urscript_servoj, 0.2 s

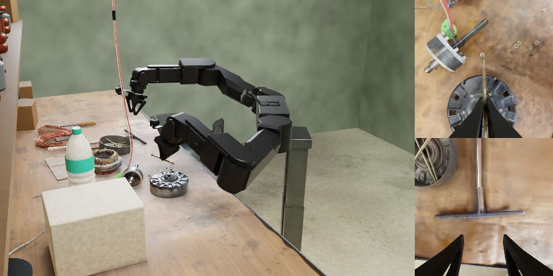R joints -108 35 108 -57 -107 15 77, 722 -260 132, 21 15 -97, 57 -82 0, 48. L joints 91 -68 -75 120 96 14 -75, 507 251 118, 37 -31 -87, -61 -79 2, 5. Torso joints 40. Base. Camera 256 1788 756, 6 -94 -34, -100 -6 0
servoj([-1.8894, 0.6083, 1.8813, -0.9916, -1.8692, 0.2598, 1.3485]) # right
rq_move(131) # right
servoj([1.5916, -1.1955, -1.3147, 2.0886, 1.6747, 0.2468, -1.3009]) # left
rq_move(242) # left
set_torso([0.040])
set_base([0.000, 0.000, 0.0000])

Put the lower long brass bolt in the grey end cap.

rq_move(128) # right
servoj([1.5982, -1.0540, -1.2843, 2.1439, 1.6589, 0.4313, -1.3048]) # left
rq_move(255) # left
set_base([0.000, 0.000, -0.0006])
